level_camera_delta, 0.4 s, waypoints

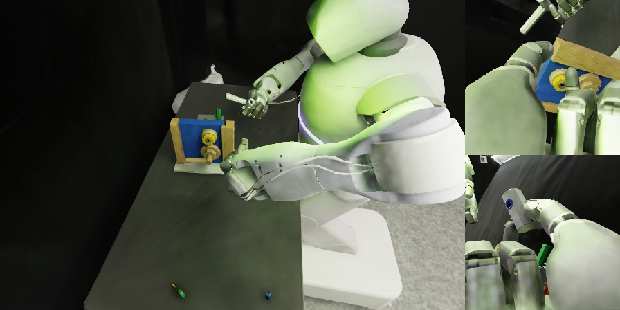R 60 574 823, -7 -68 -73, 17 -72 67, 19, tips -48 -77 197, -47 -104 196, -29 -73 101, -9 -76 96, 11 -84 87. L 28 567 587, 34 13 93, -42 91 2, 30, tips -45 77 196, -45 116 195, -23 80 98, -2 81 92, 15 86 84. Camera 826, 0 72 70, 100 0 0

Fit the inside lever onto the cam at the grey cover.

R437570554546518482481i500500500 L519559389447490501499t500500500i500500500m500500500
